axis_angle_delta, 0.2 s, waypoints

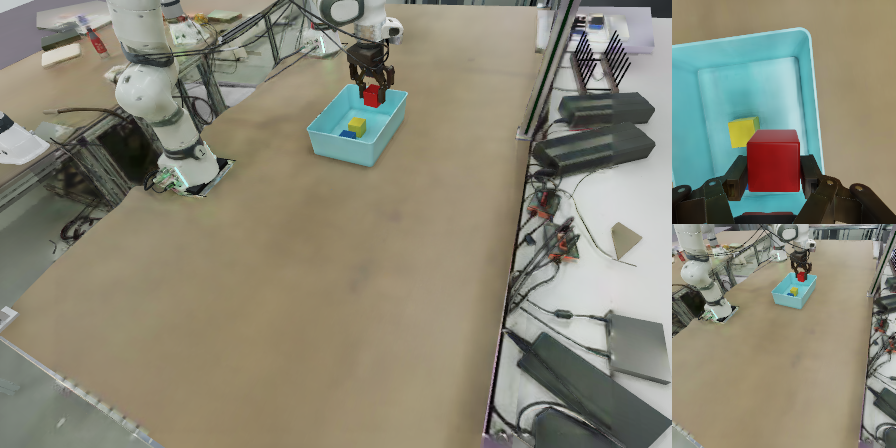R 505 364 162, -2 4 -100, 99 -16 -3, 51. Camera 886 -596 734, -35 56 -75, 90 41 -11

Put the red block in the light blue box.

position: -4.2 5.7 -2.4; rotation: -0.44 -0.23 0.87 5.1; gripper: 1.0
